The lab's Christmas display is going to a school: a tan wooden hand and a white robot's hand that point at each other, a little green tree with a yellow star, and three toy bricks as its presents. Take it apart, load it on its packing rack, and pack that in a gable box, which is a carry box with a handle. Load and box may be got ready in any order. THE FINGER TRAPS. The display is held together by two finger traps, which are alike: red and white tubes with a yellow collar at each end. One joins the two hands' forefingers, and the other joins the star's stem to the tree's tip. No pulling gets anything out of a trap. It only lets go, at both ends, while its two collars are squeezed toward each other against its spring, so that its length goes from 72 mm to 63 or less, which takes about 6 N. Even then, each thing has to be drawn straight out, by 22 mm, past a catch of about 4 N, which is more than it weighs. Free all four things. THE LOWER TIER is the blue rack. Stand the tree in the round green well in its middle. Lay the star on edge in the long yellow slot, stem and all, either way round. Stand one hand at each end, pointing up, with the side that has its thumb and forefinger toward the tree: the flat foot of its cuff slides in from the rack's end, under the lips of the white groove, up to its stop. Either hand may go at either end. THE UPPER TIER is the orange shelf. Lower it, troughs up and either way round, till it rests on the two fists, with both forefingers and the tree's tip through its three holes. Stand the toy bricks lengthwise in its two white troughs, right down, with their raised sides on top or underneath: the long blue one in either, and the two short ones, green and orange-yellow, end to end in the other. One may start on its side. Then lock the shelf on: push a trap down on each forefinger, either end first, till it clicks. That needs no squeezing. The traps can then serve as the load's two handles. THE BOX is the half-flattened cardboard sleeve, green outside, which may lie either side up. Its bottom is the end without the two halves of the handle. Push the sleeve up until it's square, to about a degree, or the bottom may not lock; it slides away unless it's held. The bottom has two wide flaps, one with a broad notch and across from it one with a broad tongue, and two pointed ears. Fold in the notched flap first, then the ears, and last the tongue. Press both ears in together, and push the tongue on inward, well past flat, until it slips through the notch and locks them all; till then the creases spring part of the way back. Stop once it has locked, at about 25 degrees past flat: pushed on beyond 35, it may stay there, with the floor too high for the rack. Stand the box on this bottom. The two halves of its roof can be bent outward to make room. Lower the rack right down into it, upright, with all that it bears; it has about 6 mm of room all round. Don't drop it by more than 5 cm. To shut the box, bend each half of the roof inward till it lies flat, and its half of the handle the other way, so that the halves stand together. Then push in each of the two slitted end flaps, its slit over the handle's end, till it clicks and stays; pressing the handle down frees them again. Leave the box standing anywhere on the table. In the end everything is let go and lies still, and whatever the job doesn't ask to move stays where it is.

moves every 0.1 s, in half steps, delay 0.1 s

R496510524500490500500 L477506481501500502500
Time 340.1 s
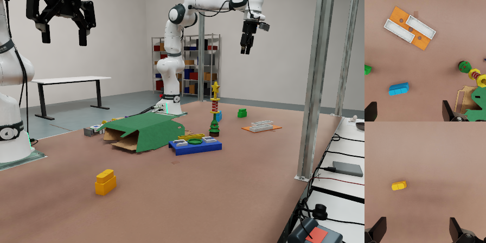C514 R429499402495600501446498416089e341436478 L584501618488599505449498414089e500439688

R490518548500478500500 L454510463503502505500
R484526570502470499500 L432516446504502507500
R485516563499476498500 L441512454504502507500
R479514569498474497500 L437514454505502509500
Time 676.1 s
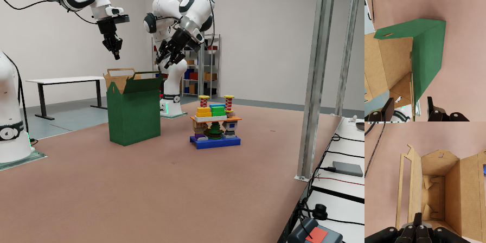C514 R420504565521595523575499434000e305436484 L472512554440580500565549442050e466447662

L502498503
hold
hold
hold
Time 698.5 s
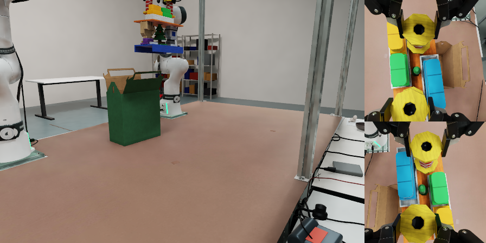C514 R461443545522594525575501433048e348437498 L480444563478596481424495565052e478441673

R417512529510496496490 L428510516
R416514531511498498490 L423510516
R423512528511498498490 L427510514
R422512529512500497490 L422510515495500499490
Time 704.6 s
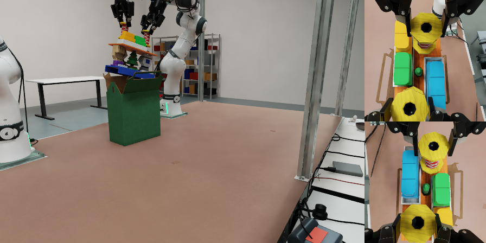C514 R432469562509599514575502434049e325434498 L453475579465587466424495565052e514443714

R493536504502502496490 L493528500
R493548504 L495538499500502496490
R495558503504502495490 L496548498
R493564500504502495490 L496554498
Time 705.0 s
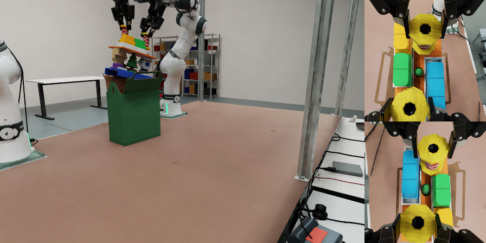C514 R432473563508599514575503434049e325434498 L452479579466588466425497566052e514443714

R492564498503502493490 L498558497
R492564498505500492490 L499558498
R496550505506500494490 L505544504
R499536510506500494490 L509528511
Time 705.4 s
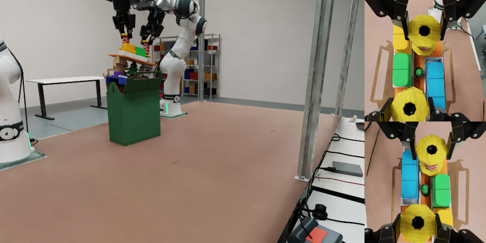C514 R432482563508599513575502433049e323434498 L452488579468588466424498565052e514443715

R504520514506500494490 L514514515
R507512519506500494490 L518504517e528518516
R499520510511500491490 L509510506502502499490e515506498
R491534501514500489490 L496518498507502496490
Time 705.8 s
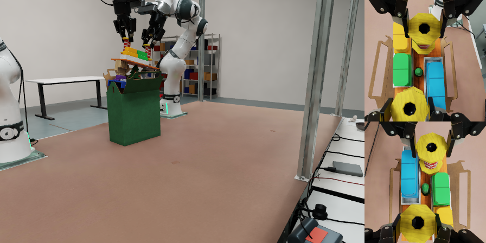C514 R434485564510599513575502433049e323434498 L454491581468588465424498565052e515444717

R479550489518500487490 L483528484514502492490
R464558480519498486490 L475534475516502488490
R459556471520498483490 L469534465517500485490
R456550471520498483490 L471528459517500485490
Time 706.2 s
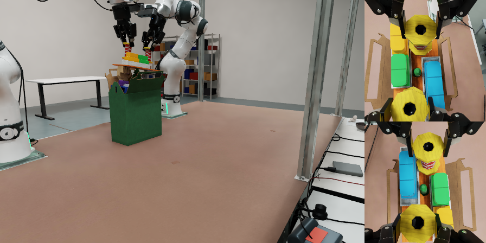C514 R434492564514597518574501433049e318434497 L453496582469590469425497566052e515444715

R460542473518498484490 L473522460515500486490
R467528480516498488490 L482510467513500490490
R473522486515498491490 L485506472512498493490
R478518490515498491490 L486504478511498495490
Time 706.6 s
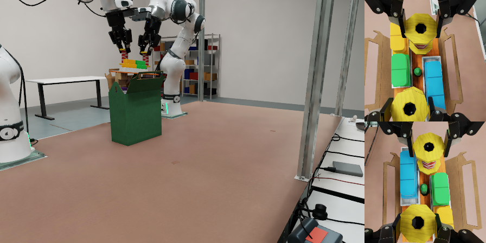C514 R430498560519596522574500433049e309435494 L450500578475593473425499566052e510441709

R480518491514498492490 L486504481511500495490
R480520491514498492490 L485504483512500497490
R478520490514498492490 L482504483511500498490
R478518490514498492490 L481504481511500498490
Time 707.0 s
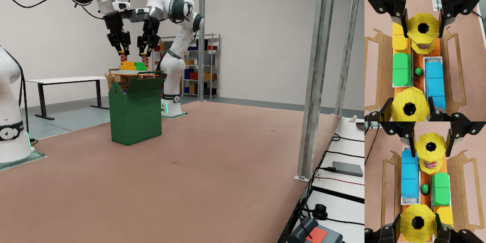C514 R429500559521595524575501433049e306436493 L450502577478594475425500566052e507439706

R479516489514498492490 L482504483511500498490
R480510491512500493490 L483500484509500499490
R484506493510500494490 L487496487509500499490
R485502495510498494490 L488494488507500500490
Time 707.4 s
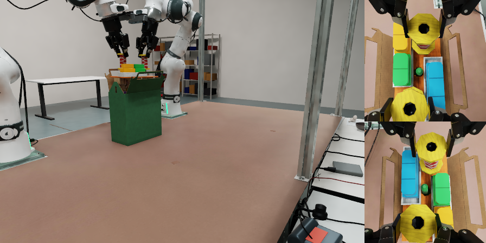C514 R428502558522594526575501433049e303436492 L449503576480595477424500566052e505439704

R486500497509498495490 L489492490508500502490
R487502498509498495490 L490492492508500502490
R487502498510498496490 L490492492508500502490
R487502498510498496490 L490494492505500501490
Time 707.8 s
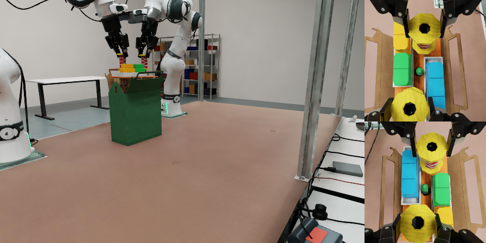C514 R428502558523594526575500433049e303436492 L449503575480595477424500565052e504438704

R487502498510498496490 L489494490505500501490
R487502498510498496490 L489494490505500501490
R487502498510498496490 L489494490505500501490
R488502496507500496490 L489494490505500501490
R491500496505500497490 L489494490505500501490
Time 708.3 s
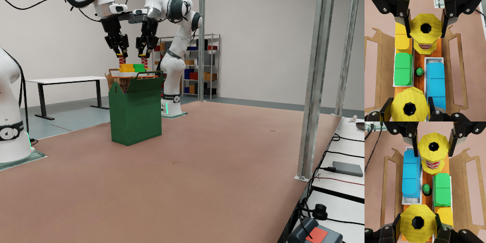C514 R427502558523593529575502434049e302437492 L449503575480595477424500565052e504438704

R493500497 L490496492505502501490
L493496493
L497498495
hold
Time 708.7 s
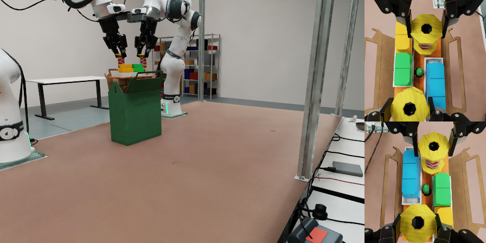C514 R426502557524593530575502434049e300437491 L448503574479596479424498565052e503438702

hold
hold
hold
hold
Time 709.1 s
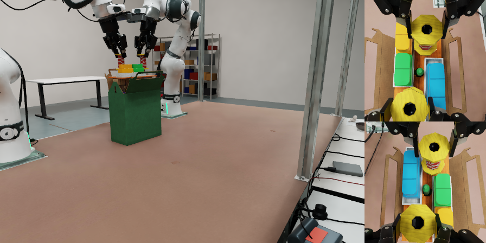C514 R426503558524592530575502434049e300437491 L448503574480596479424498565052e502438702

hold
hold
hold
hold
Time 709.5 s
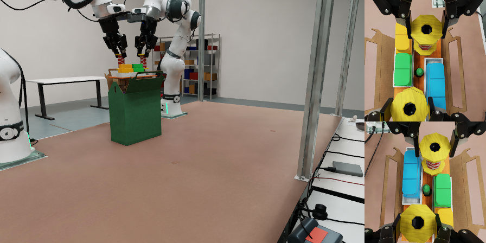C514 R426502558524592530575502434049e300437491 L448502574479596480425498566052e502438701

R506506499501498502490 L501508502501496502490
R510514496502494503490 L505516501503494505490
R512524497500494504490 L505526501503492505490
R512532497500496504490 L505536501502492503490
R510546501 L503548501
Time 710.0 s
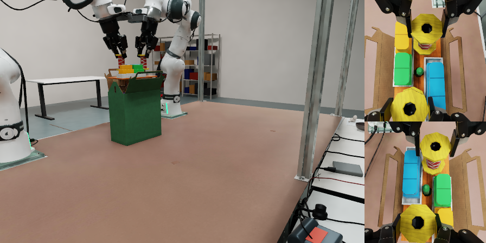C514 R427503557523592532577503436049e300437491 L448503574478596481424495565052e502438701

R508554502 L500558500
R507570503 L498574501
R503582505 L498586501
R502596508 L498598504
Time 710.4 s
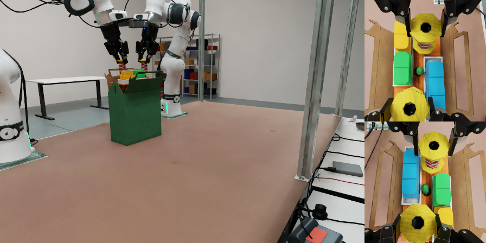C514 R428511556523592532577503436049e302437491 L449511574478596481423495564052e502438701

R501604509 L498606504
R501578509 L496582505e506502491
R499578510 L496582505e506502487
R500580512 L496584505
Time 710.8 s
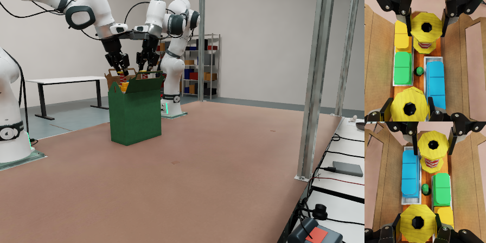C514 R428524556523592532576504436049e305436491 L449524574478596481422495563052e500437699

R500564512 L498568504
R500572512 L498574504
R498570513 L496574505
R498564513 L494568506
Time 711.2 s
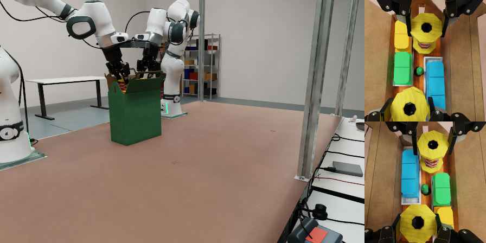C514 R428533556523592532576504435049e309435492 L449533574478596481422495563052e500437696

R497560514 L494566506
R497554514 L493558507
R497548514 L494552506
R497540514 L495544508
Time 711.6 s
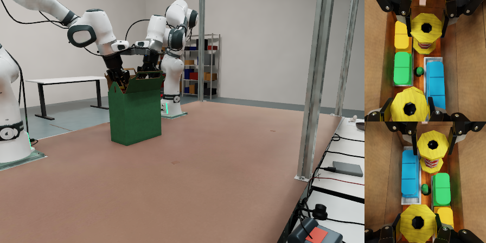C514 R428541556523592532576504435049e313434493 L449541574478596481422495563052e497437694

R497534514 L494540509
R497530514 L494536509
R495530515 L494536509
R495530515 L494536509
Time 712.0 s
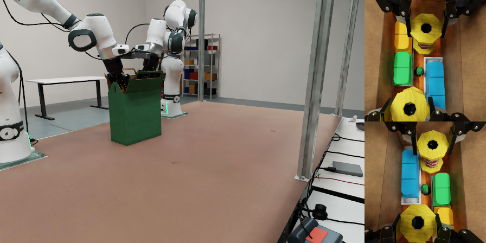C514 R428545555523592532576504435049e315434494 L449544573478596481422495563052e495437692

R495530515 L494536509
R495526515 L494532509
R495520515 L494526509
R495516515 L495520510
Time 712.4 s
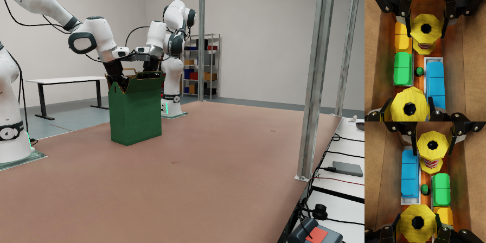C514 R429547556523592532576504435049e317434494 L449547573478596481422495563052e494437691

R494514513 L496518509
R494514513 L496518509
R495514510 L496518509
R496514509 L496518509
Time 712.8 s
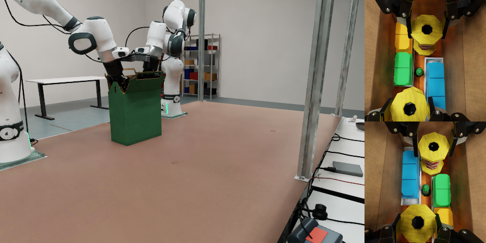C514 R428547556523592532576503435049e317434494 L449547573478596481422495563052e494437691

R496514509 L496518509
R496514509 L496516509
R496514509 L496512509
R495514508 L497510511
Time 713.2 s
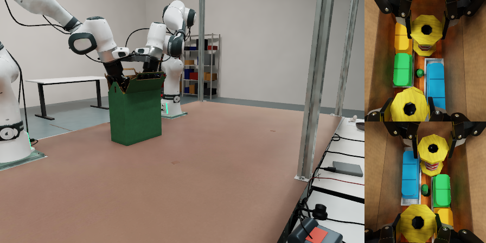C514 R428547556523592532576503435049e317434494 L449548573478595479422495563052e494437691

R495512508 L499510510
R497510507 L499510510
R496508505 L499510510
R496508505 L499510510
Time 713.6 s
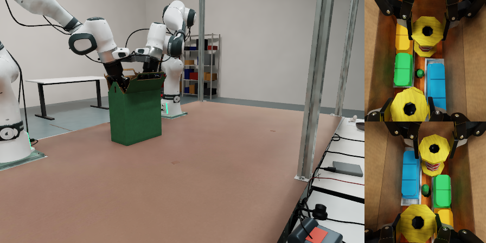C514 R428548557523592532577503436049e317434495 L449548573478595479422496563052e494437691

R496504505 L499504510
R496500505 L499500510
R496500505499498503514 L499500510503502501514
R496500505499498503511 L499500510503502501508
R496500505499498503511 L499500510503502501508
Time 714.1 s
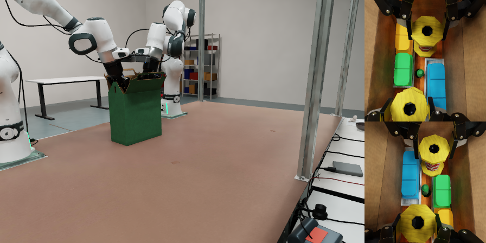C514 R428548557523592532577503436051e317434495 L449548573478595479422496563054e494437691

R496500505499498503507 L499500510
R496502505 L502498508
R495502503 L501496506
R497502502 L501496506
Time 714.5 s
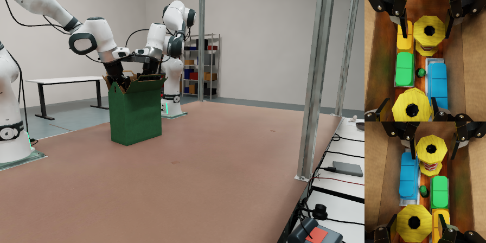C514 R428548557523592532577503436060e317434495 L448549574478595480423495563060e494437691

R496502500 L501496506
R496504500 L501496506
R496504500 L501496506
R496504500 L501496506
R496504500 L501496506
R496484500 L500474504
R496464500 L502454503
R497444499 L503434501
R499430494 L505424497
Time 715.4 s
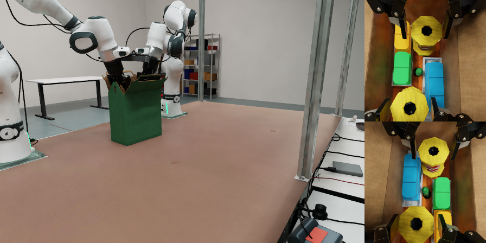C514 R428546559521592533578505437060e317434494 L448547575476595481423493564060e495437692

R494412478 L511412503496496498500
R489402462495504499500 L516406511495496496500
R483386445490506499500 L524392523494496494500
R477376432489508497500 L528380534492496495500
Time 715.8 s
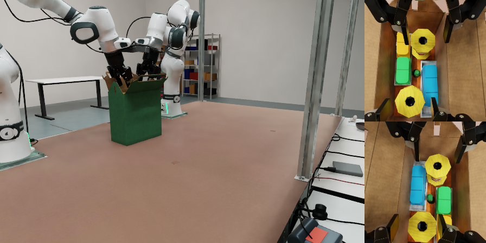C514 R428535560519592535579506439060e312435493 L448535576475595481424493565060e502438697

R475370424486508497500 L532372541491496496500e578528579
R473368421486508497500 L536368544491496496500e576532578
R473370421486508497500 L535368546491496496500
R475374421486510497500 L536370544490494495500
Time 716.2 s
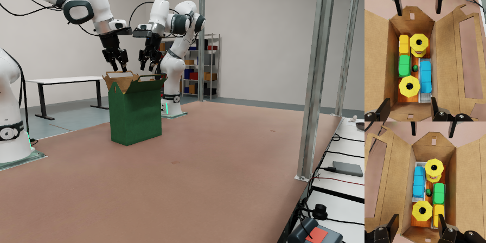C514 R425516554520593532579504439060e301437491 L451517582475594479425495565060e511441707

R484414435489510497500 L528410527491494494500
R492452449489510497500 L521448511493492493500
R496486458490510499500 L513484499496492493500
R499502463491510501500 L511500491498492492500
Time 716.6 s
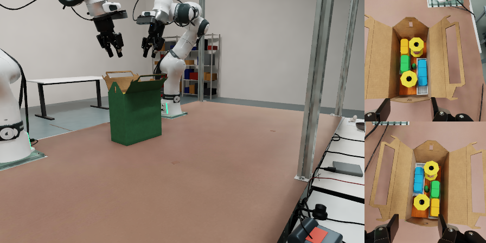C514 R422502550521593531580502439060e294439490 L454503588473593475425496566060e518445715

R500504465491510501500 L509504492499494491500
R501504464491510501500 L511504491499494491500
R501504464491510501500 L511502491499494491500
R501502464491510501500 L510502489498494492500
R501502464491510501500 L510502489496494490500
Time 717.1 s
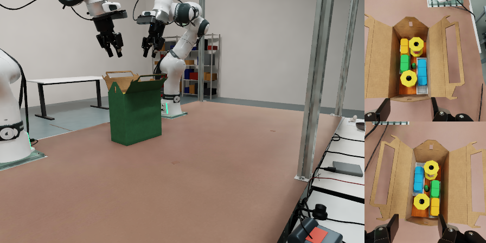C514 R422502550521593531579502439060e294439490 L454503588473593476425496566060e518445715

R501502464491510501500 L510502489496494490500
R501502464491510501500 L510502489498494492500
R502502466491510501500 L508502490498494492500
R499500472493508500500 L508502490498494492500
R498498482495504499500 L508502490498494492500
R497498488 L508502490498494492500
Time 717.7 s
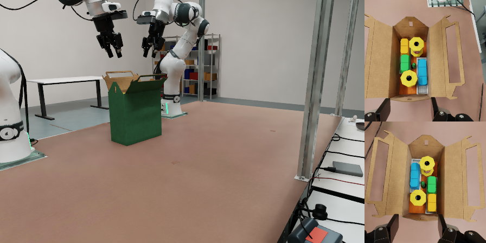C514 R422503547521594528578501437060e294439490 L454503588473593476425496566060e518445715

R497498488 L508502490498494492500
R497496488 L506502491498494492500
R496496490 L503502493499494494500
R496496490 L501502495
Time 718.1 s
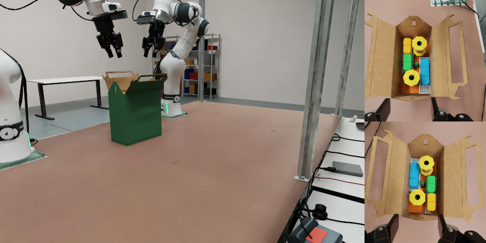C514 R422503546521594528578501437060e294439490 L455503588476594474424498565060e518445715

R496496490 L503502493
R496496490 L503502493
R496496490 L505502492
R496496490 L505502492
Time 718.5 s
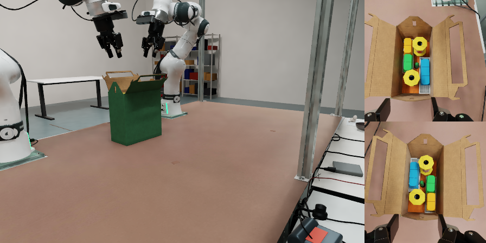C514 R422503546522594527578500437060e294439490 L455503588476594474423498564060e518445715

R496496493 L505502492
R497498495 L505502492
L505502492
L503502493
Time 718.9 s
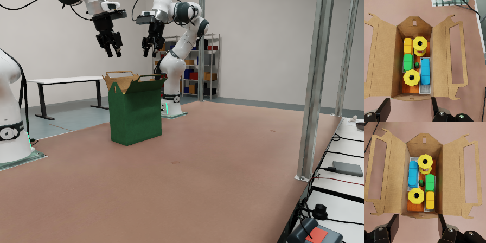C514 R422502546522594526577500436060e293440490 L455503588477594474423498564060e518445715

L503500493
L501498495
L501496495
L501496495
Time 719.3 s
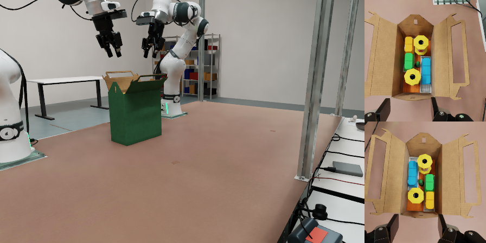C514 R422502545522594526577499436060e293440490 L455504587478594474423499564060e517445715

L501496495
L501496495
L500498496
L500498496
L500498496
L500498496
L500498496
R484508519493500488510 L520508479507500512510
R466516537484500477510 L539518460516502523510
R462518542483500475510 L538520458518502526510
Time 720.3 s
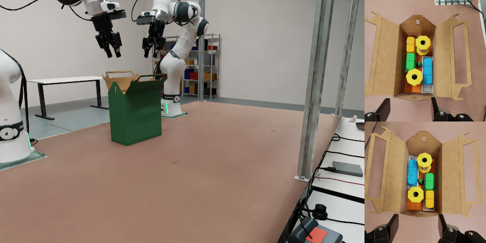C514 R421503545523594524577498436065e291441490 L457504586477594475422498562065e517444714

R450522552478500469500 L541524452523504533500
R445522552478500464500 L535524450526506535500
R458518542482500467500 L524518462524508532500
R454520544481500465500 L527518456525508534500
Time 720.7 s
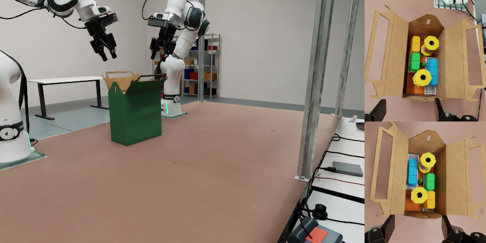C514 R414506553536592514575480437070e282445491 L467508578464592483422481560070e518444707

R454520547478500464500 L528520455528508534500
R462516542481500469500 L523516460523508530500
R456516548480498468500 L529520456524508532500e516524403
R454516551478498464500 L531520455526506535500e531542394
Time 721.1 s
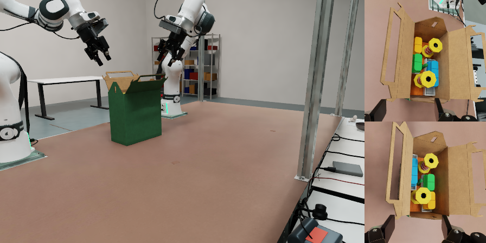C514 R407510559549587503571462440070e273452493 L474511571452587493426464557070e519446695

R463512544483498468500 L521518466525508534500
R458514549482496467500 L524522462526508538500
R456514550478496464500 L524526462528508546500
R463510544481496469500 L513528471524510544500
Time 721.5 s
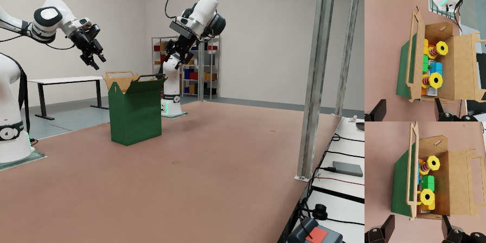C514 R400513565561579493564446446070e265459495 L483513563444583501430452552070e522450682

R492520529489496478500 L480544486520510540500
R525528510496498486500 L445558503514510531500
R550536502500498493500 L423570516512510523500
R563546499 L415574522510508517500
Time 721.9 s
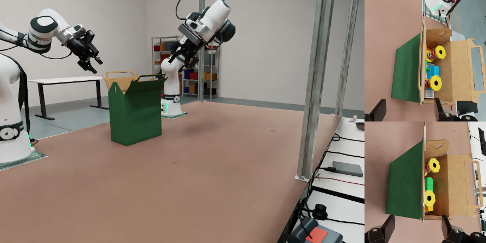C514 R397517568569571488558436450070e261464498 L485516559434575506437441550070e527458674

R558548507 L418576522508506514500
R549550515501494502500 L420574523507504512500
R534542521502494503500 L432566523507504512500
R523536526502492503500 L440556525507504512500
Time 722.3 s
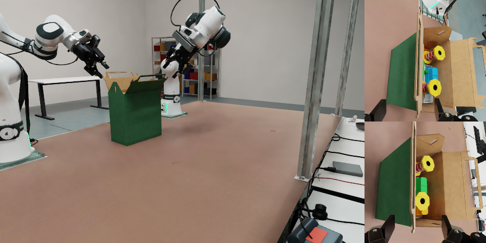C514 R406522565571569487555434449070e263463504 L479522559434575507438440550070e528459673

R515526528502494503500 L449546524507504512500
R511520529504494502500 L452540522507504512500
R508516528504494502500 L457534522507504512500
R505512527504494502500 L461532521507504512500
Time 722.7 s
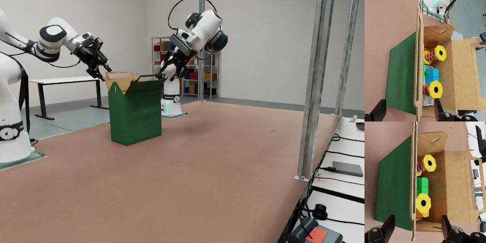C514 R408525565570570487556434450070e265461506 L476525559434575507438440550070e528459673

R505510527504494502500 L461530521507504512500
R504510526504494502500 L461530521507504512500
R504510526504494502460 L461530521507504512460
R504510526504494502460 L461530521507504512460
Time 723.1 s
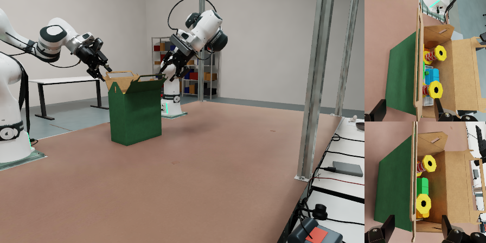C514 R408525565570570487556434450069e265461506 L476526559434574507438440550070e528459673

R504510526504494502460 L467526518507504512460
R504510526504494502460 L478518511504502510460
R502510522504496502465 L489510502501502506465
R502508518502498503471 L496502498500502504470
